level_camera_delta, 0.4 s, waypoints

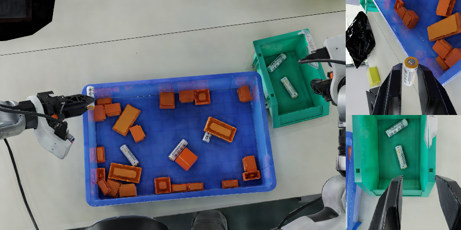R 287 808 280, -11 90 42, 97 0 25, 33. L -161 812 235, 77 54 34, -42 83 -36, 14. Camera 932, 0 97 26, 100 0 0

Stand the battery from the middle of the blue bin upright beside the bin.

R507502502502503501501 L449496513472461468486
